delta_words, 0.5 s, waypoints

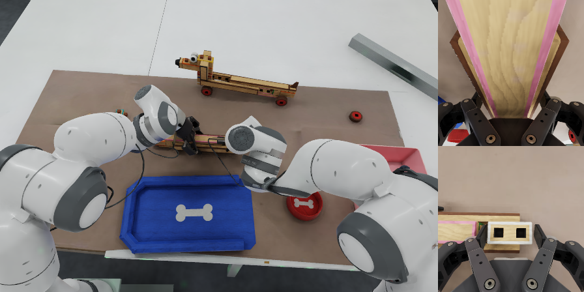R 83 923 571, 2 86 51, 100 0 -4, 74. L -53 958 576, 50 86 -3, 7 0 100, 82. Camera 975, 2 86 51, 100 -2 0

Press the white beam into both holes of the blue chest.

R left 1 up 15 near 7 tipaway 0 open 1 L left 5 up 19 tipaway 0 open 1
